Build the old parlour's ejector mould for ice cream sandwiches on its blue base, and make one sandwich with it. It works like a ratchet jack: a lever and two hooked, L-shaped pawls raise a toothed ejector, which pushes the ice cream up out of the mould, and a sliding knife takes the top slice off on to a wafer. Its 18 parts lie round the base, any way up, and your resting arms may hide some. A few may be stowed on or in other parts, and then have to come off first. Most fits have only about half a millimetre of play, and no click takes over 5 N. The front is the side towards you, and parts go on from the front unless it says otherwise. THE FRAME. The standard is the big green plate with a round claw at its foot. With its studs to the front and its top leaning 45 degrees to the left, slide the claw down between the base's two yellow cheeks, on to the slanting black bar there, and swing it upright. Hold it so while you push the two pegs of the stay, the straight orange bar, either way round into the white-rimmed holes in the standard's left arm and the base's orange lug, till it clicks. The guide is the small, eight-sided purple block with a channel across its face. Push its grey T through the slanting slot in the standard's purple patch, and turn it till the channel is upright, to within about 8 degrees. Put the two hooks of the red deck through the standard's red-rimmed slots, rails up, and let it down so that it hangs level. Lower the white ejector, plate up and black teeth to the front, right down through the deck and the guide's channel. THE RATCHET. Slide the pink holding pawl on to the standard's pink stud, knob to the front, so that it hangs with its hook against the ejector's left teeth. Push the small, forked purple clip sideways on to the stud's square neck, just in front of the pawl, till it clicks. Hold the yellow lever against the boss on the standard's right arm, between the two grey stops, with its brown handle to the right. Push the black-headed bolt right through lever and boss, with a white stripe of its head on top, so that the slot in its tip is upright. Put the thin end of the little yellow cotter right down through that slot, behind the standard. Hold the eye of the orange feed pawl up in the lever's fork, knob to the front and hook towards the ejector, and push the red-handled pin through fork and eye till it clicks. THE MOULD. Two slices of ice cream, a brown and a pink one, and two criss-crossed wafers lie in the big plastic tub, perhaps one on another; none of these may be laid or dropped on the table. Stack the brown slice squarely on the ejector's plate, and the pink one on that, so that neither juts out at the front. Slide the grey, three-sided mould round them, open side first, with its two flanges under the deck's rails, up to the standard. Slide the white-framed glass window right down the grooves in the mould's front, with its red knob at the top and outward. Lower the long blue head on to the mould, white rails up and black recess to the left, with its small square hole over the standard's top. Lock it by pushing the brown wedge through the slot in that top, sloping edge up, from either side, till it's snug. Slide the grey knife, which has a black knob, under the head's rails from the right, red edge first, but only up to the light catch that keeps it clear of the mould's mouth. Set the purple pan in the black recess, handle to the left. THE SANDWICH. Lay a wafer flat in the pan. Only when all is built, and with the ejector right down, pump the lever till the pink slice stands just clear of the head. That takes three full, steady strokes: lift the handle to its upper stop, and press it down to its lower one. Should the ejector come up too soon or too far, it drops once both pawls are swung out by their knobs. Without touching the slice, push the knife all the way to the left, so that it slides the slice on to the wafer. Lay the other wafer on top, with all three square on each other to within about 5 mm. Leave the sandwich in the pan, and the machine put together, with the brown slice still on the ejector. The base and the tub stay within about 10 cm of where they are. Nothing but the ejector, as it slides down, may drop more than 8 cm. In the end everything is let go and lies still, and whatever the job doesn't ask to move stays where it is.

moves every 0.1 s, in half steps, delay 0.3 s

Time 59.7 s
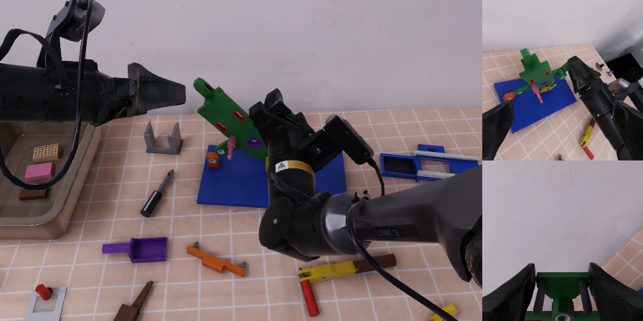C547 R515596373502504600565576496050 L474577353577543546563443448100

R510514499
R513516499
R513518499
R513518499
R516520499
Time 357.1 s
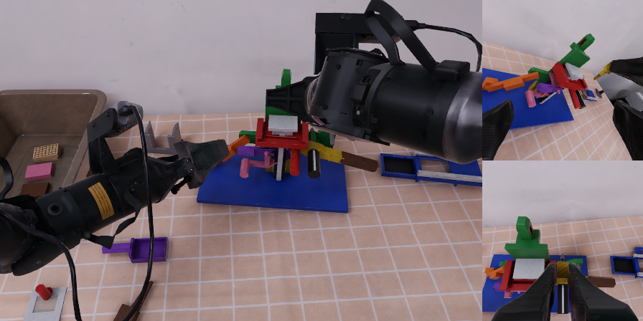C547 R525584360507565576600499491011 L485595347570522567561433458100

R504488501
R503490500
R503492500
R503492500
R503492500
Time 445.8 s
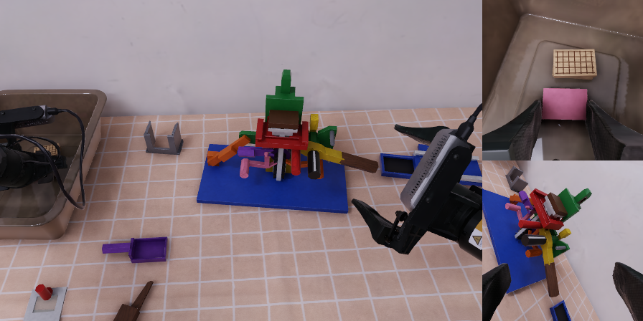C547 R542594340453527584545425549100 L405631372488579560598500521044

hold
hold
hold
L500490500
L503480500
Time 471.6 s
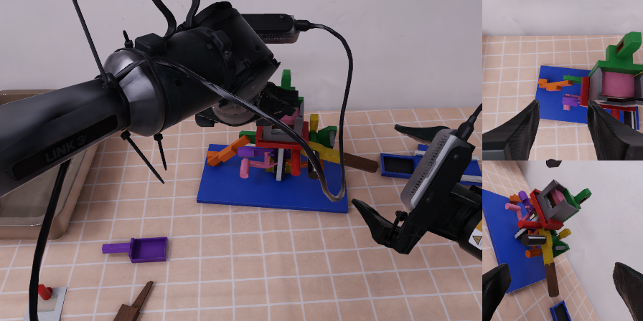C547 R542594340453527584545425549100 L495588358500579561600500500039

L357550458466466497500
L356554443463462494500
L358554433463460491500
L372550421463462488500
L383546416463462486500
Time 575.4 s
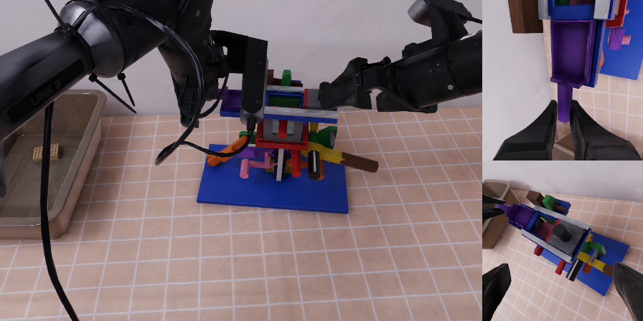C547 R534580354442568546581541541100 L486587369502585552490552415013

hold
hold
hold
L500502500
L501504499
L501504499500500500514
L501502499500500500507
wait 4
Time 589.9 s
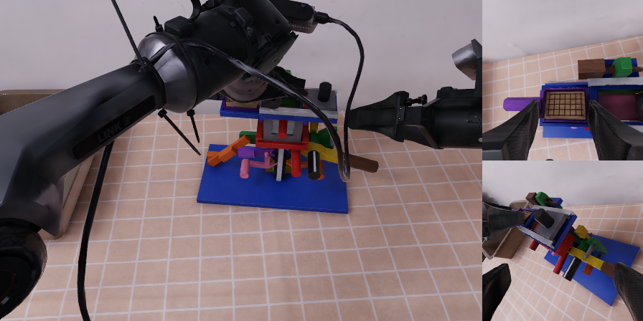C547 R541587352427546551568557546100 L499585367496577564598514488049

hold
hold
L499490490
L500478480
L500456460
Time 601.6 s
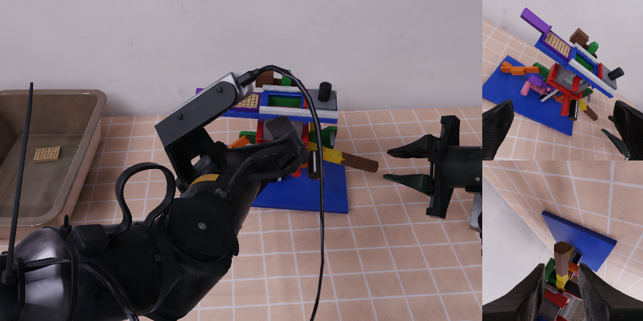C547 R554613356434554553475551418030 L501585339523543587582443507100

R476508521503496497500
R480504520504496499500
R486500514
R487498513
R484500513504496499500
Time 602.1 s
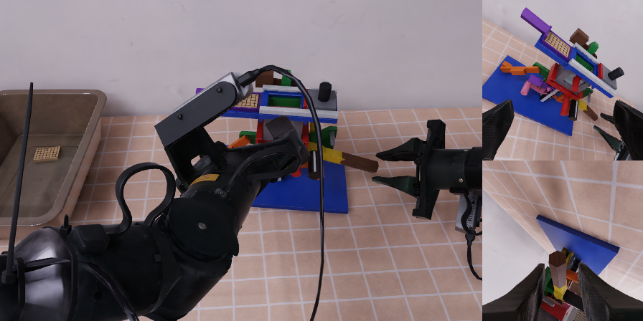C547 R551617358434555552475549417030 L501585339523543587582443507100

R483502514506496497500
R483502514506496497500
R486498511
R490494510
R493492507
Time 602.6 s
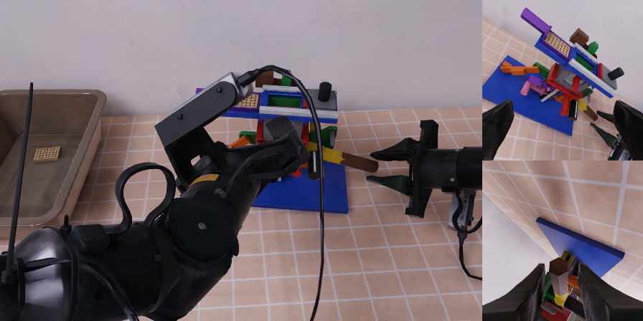C547 R550619360434554552475549417030 L501585339523543587582443507100

R494492506
R494492506503498497479
R494492506503498497479
R496494504501498499490
R499496501500498500492
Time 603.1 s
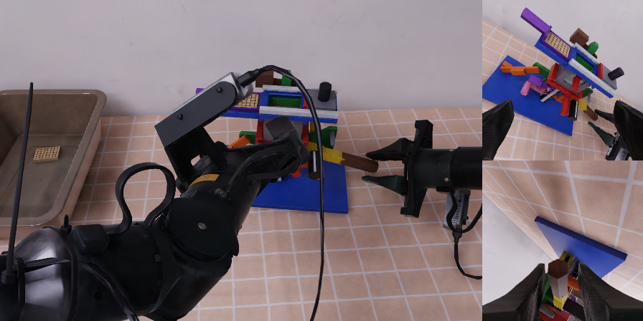C547 R548619361434554552476550417025 L501585339523543587582443507100

R499496501500500500492
R497496500500500500492
hold
hold
hold
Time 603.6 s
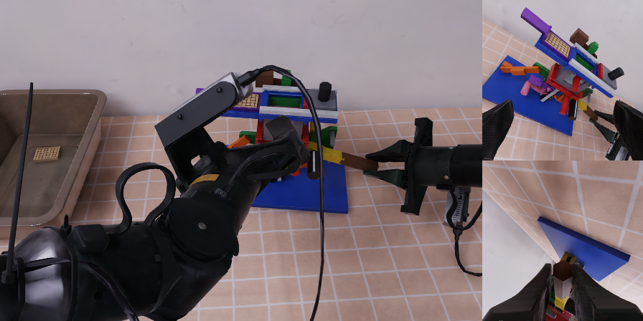C547 R549619361434555552477551417018 L501585339523543587582443507100

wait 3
R500494500501500493490
R504488499499500484490
R506484500497500480490
R506482500497500477490
R506482500499500479490
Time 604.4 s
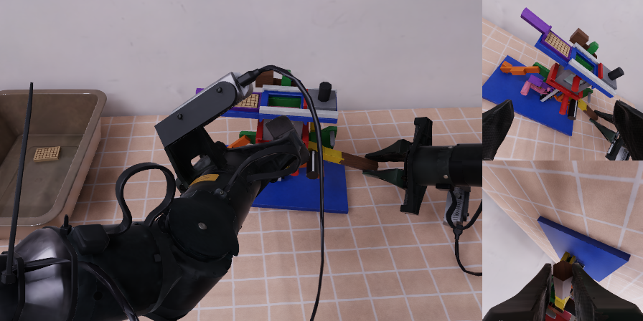C547 R549619361436556552477551417018 L501585339523543587582443507100

R507482499499502479490
R506482500497502477490
R506482500497500477490
R506482500499500476490
R506482500499502476490
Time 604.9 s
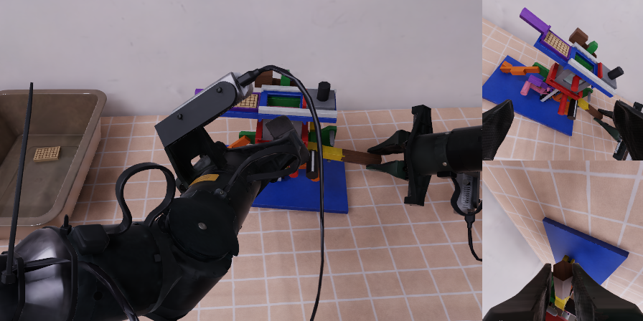C547 R549615361445566551484552416018 L501585339523543587582443507100

R504482501499502476490
R503482500500502477490
R501482499500500477490
R500482500500500477490
R500482500499500476490
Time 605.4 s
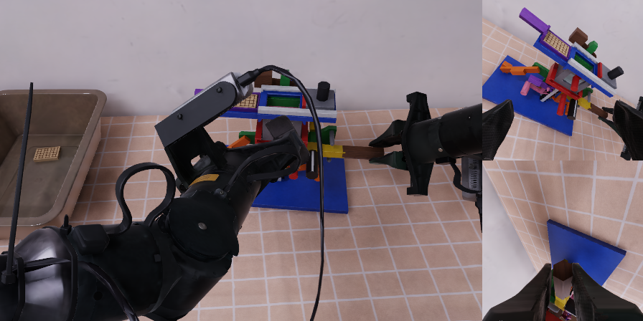C547 R550611361456575550492552415018 L501585339523543587582443507100

R499480501499500476490
R497482500497500477490
R497482500497500477490
R497484500497500477490
R497484500497500477490
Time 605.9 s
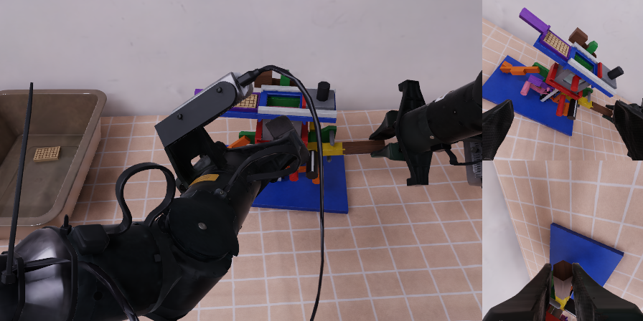C547 R549607361468581549500552414018 L501585339523543587582443507100

R499490499499500484490
R500496500500500492490
hold
hold
hold
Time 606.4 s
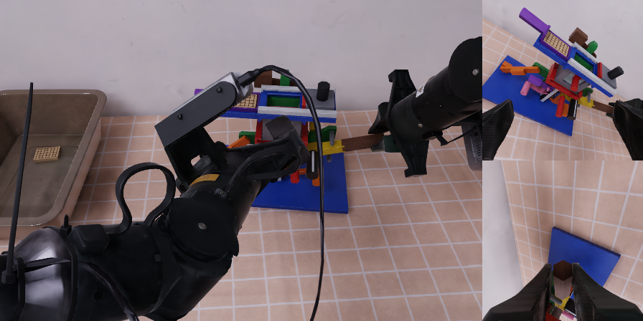C547 R549604361480586547506549413018 L501585339523543587582443507100

hold
R503506503503496506490
R506512503504496513490
R507518501504496518490
R506522500503500523490
R504522499501502524490
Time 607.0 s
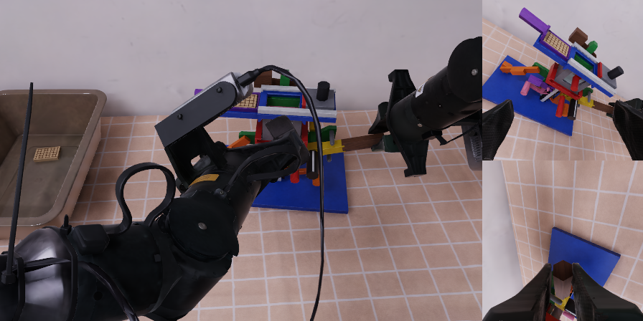C547 R549604361479585548507550414018 L501585339523543587582443507100

R506524497501502524490
R504524499500502525490
R504526499500500525490
R501526499501500527490
R501524499501502527490
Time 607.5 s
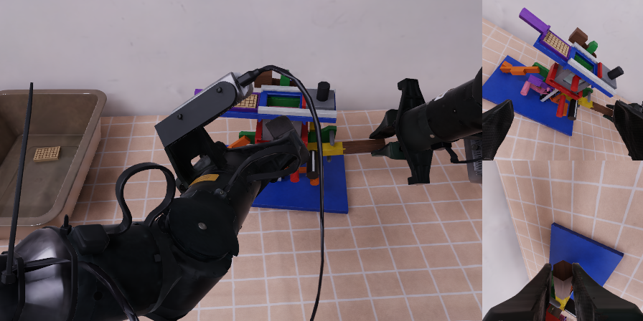C547 R550608361466580549501552415018 L501585339523543587582443507100

R500524497500502528490
R499524496498502527490
R497524497500502528490
R496524499498502530490
R494524497498502530490
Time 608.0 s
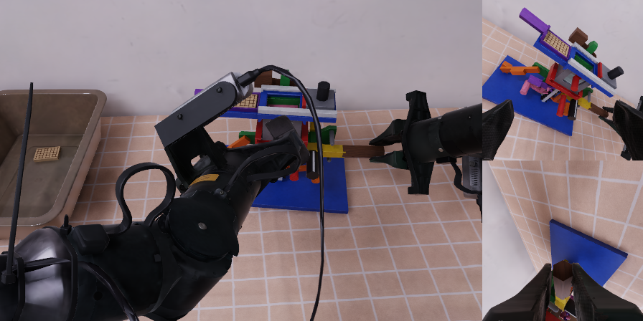C547 R550612361454573551494555416018 L501585339523543587582443507100

R494524497498502530490
R496518496497502523490
R494516497497502523490
R494518497498502524490
R494516497498502521490
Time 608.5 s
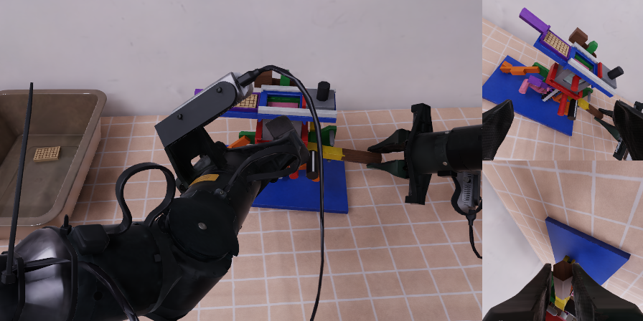C547 R549615362443564552486554417018 L501585339523543587582443507100

R494516497498502524490
R494518497497502525490
R494514497497502523490
R496510496497502517490
R496506496497502511490
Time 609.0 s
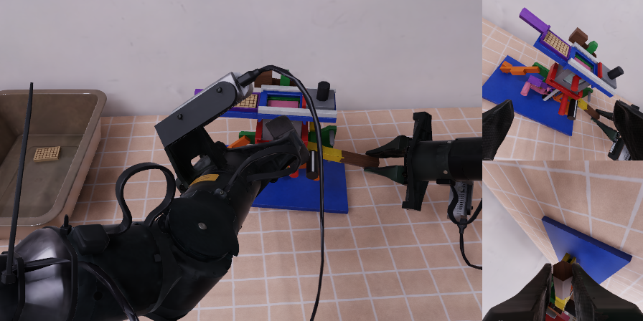C547 R549618362437557552480553418018 L501585339523543587582443507100

R497506494496502510490
R497504494496502510490
R497504494496502510490
R496504496496502507490
R497502497497502506490
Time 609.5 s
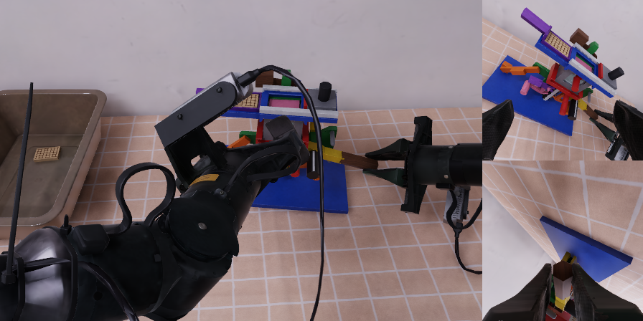C547 R549619362434554552478553418018 L501585339523543587582443507100

R497502497
R497502497
R497502497
hold
hold
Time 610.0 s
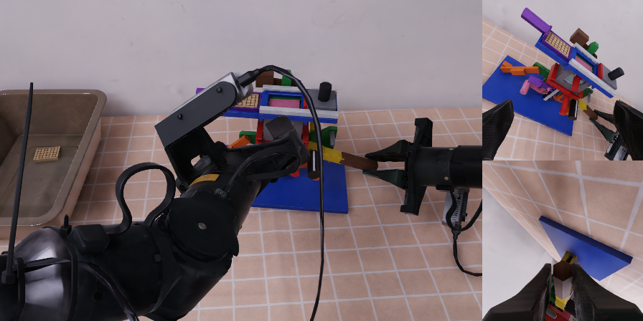C547 R549619362433553553476552418018 L501585339523543587582443507100

R500496497497500494490
R503490497496502484490
R504484499496502479490
R506478500500500472490
R510474504503496466490
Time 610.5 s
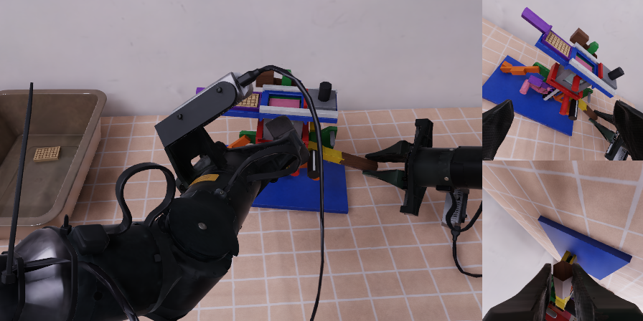C547 R549619361433553552475550417018 L501585339523543587582443507100

R510472507506496463490
R511470509507494462490
R510472507509494463490
R508470509509494463490
R508470509510494462490
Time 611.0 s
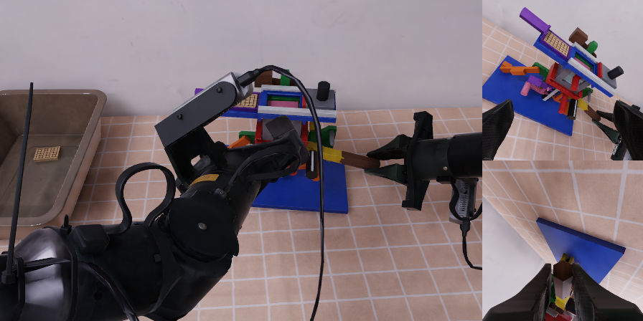C547 R549617360441564550478547414018 L501585339523543587582443507100

R508468511510494462490
R506468511510494462490
R506468511510494465490
R506468511510492465490
R503470511510492465490
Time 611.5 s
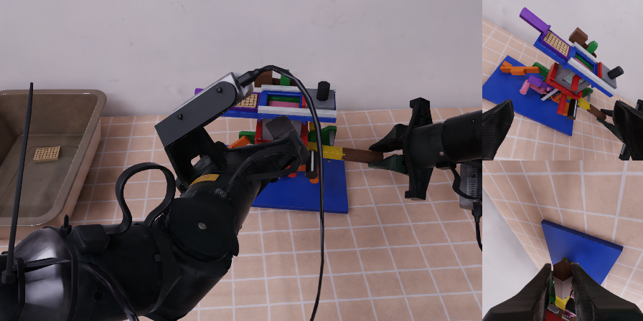C547 R549613360453574548485548413018 L501585339523543587582443507100

R501468513510492465490
R500468511509492466490
R500468511509492466490
R497468511509490466490
R497468511510490468490
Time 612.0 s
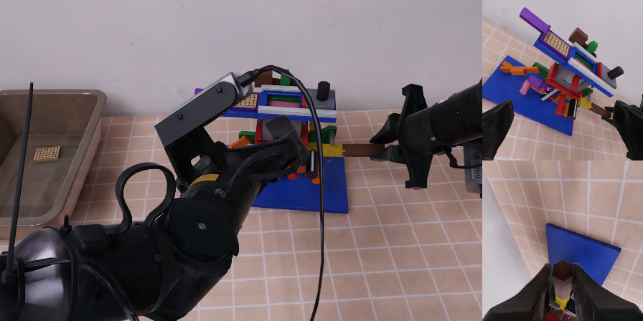C547 R549609360466582547494548412018 L501585339523543587582443507100

R497474511510490476490
R499482510509490483490
R501492510511488494490
R503498511513488504490
R506506511513488510490
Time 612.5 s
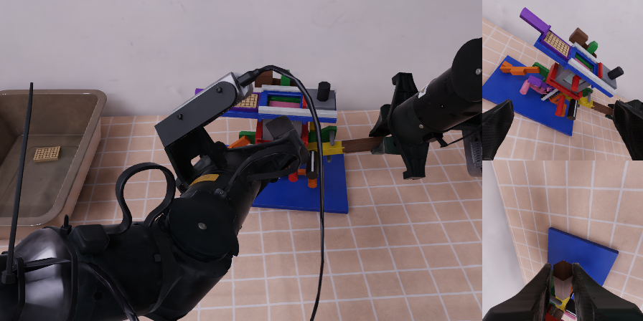C547 R549605360479586546500547412018 L501585339523543587582443507100

R506510509513488513490
R506510509514488514490
R506510509513490513490
R504508510514490514490
R506508511515490513490
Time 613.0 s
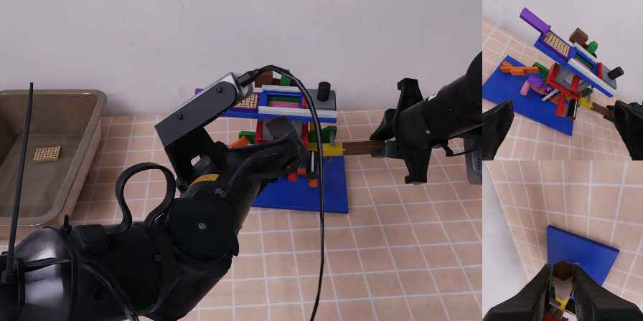C547 R549608360470583546496548412018 L501585339523543587582443507100

R504510510515490513490
R504508510514492511490
R504508510513492513490
R503510509513492513490
R501510510513492513490
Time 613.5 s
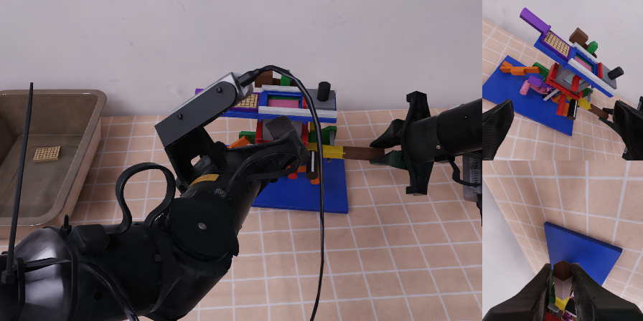C547 R550612360457576549489549413018 L501585339523543587582443507100

R503510509513492513490
R500510508513494516490
R500510508513494516490
R501504507513494507490
R501502507511494506490
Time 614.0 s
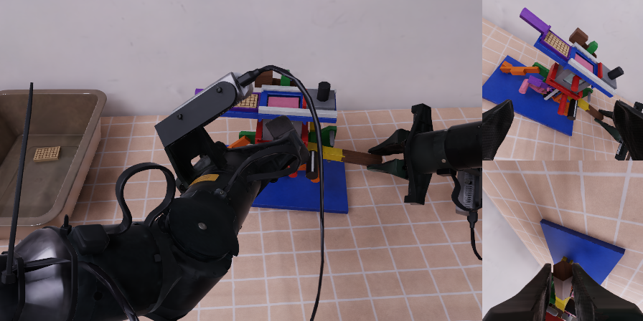C547 R549615360445567550482549415018 L501585339523543587582443507100

R501504507510494507490
R501502507510494504490
R500502506511494506490
R499504507511496509490
R500504506510496507490
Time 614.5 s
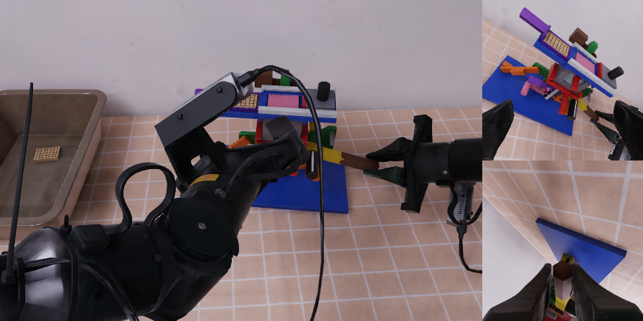C547 R549618361437559551476548415018 L501585339523543587582443507100

R500500506508496503490
R500500503506496500490
hold
hold
hold
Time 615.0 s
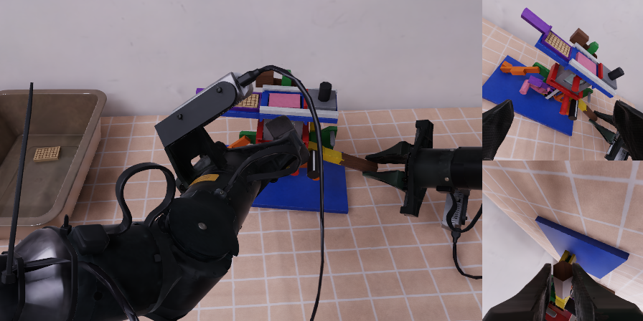C547 R548619361433553552474549417018 L501585339523543587582443507100

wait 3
R501494504503500489490
R503488503502500482490
R506482503500500475490
R507478504500500469490
R508476506504496465490
R510472507506496463490
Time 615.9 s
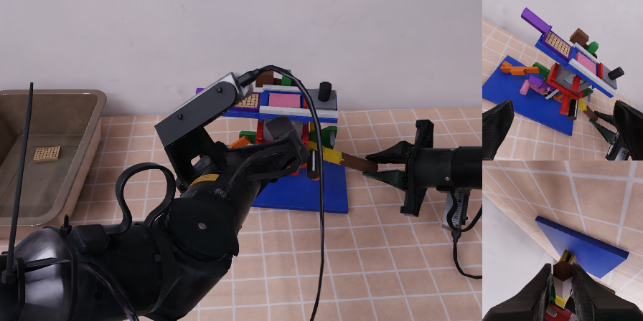C547 R548619361434554552474548416018 L501585339523543587582443507100

R511472509509496463490
R510472510509494463490
R510472510510494462490
R508470511510494462490
R508470511510494462490
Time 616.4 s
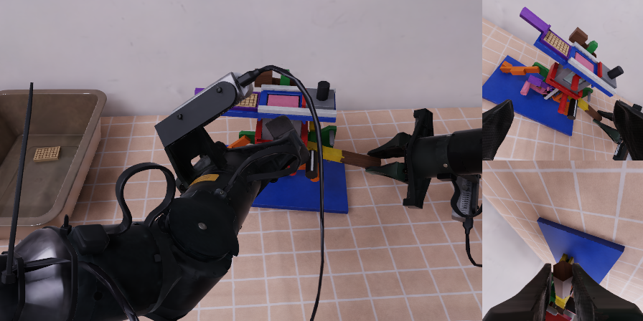C547 R549616360443566550479547414018 L501585339523543587582443507100

R507470513510494462490
R506470511509494463490
R504470513509494463490
R503470511510492465490
R501468513510492465490
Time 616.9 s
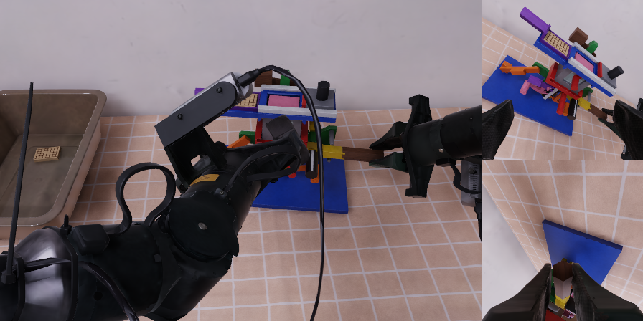C547 R550612360455575548487548413018 L501585339523543587582443507100

R500468511510492465490
R500468511510490465490
R497468511509490466490
R497470511509490469490
R497476511510490476490
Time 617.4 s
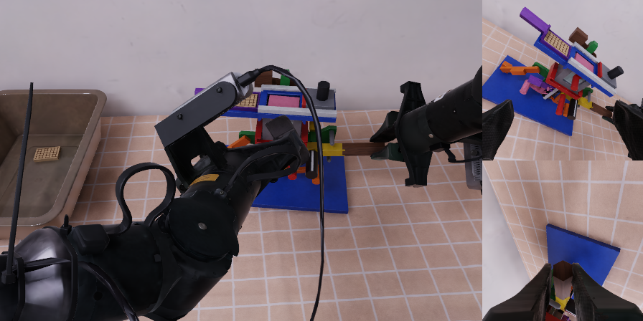C547 R549608360469583547495548412018 L501585339523543587582443507100

R497482511510490482490
R501492510511488494490
R503500511513488504490
R506506509513488510490
R506508509513488513490
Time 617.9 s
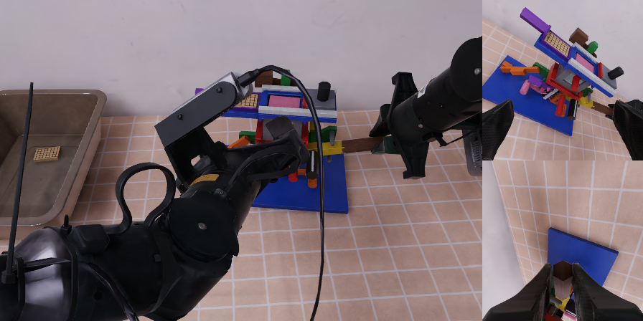C547 R549605360479586546501547412018 L501585339523543587582443507100

R504510510513490513490
R504510510513490513490
R504510510514490514490
R504510510514490514490
R504510510515490513490
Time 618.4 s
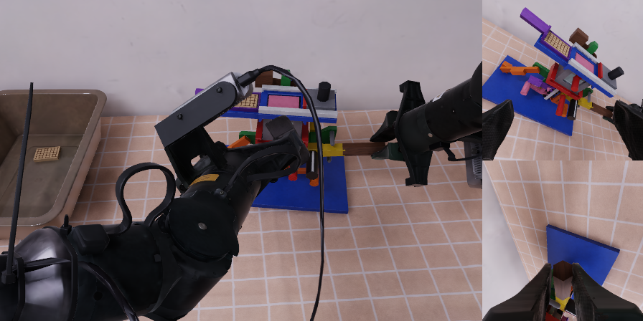C547 R550608360468582547495548412018 L501585339523543587582443507100

R504508510515492513490
R503508511514492511490
R501508510513492513490
R501508510513492513490
R500510508513492516490
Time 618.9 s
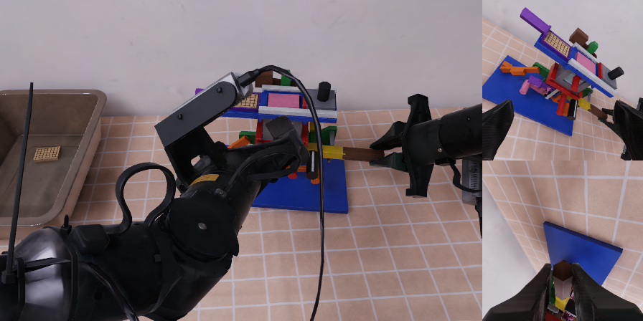C547 R550612360455574549487549414018 L501585339523543587582443507100

R500510508513494516490
R500510508513494516490
R501502507511494506490
R501502507511494506490
R501504507513494507490
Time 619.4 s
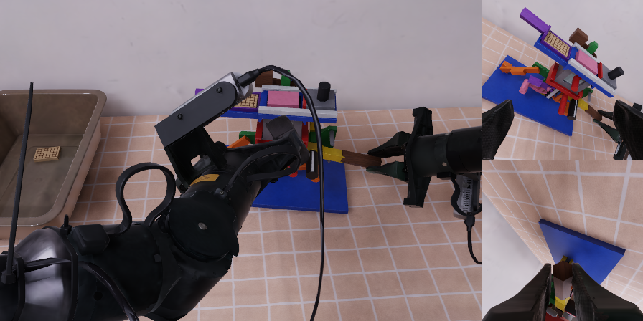C547 R549616360443565550480548415018 L501585339523543587582443507100

R501502507511494506490
R501502507511494506490
R499504507511494509490
R499502504510496507490
R499500504508496503490
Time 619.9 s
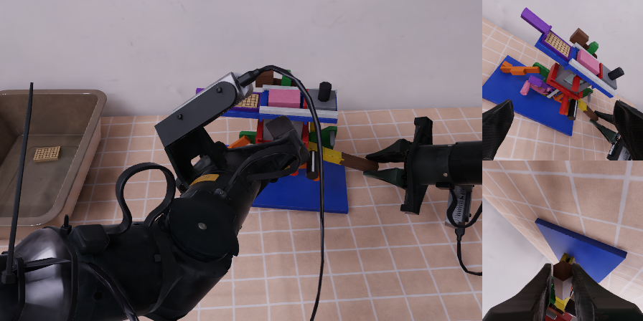C547 R549619361436558551475548416018 L501585339523543587582443507100

hold
R499500504
R499500504
R499500504
hold
